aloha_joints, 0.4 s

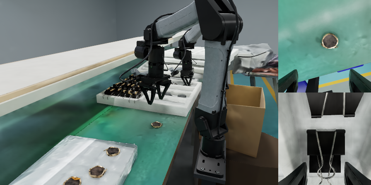R joints -44 97 58 -56 4 -44, 178 -421 47, -11 -1 -99, 0 -100 0, 50. L joints -32 89 69 -70 0 -13, 226 88 124, 0 0 -100, -34 -94 -1, 69. Camera 1 836 411, 34 -88 -32, -93 -36 -1
[-0.565, 1.550, 1.203, -1.220, -0.005, -0.221, 0.70, -0.775, 1.687, 1.016, -0.977, 0.077, -0.770, 0.50]

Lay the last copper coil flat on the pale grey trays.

[-0.571, 1.568, 1.167, -1.182, -0.006, -0.231, 0.70, -0.771, 1.644, 1.141, -1.149, 0.101, -0.774, 0.50]
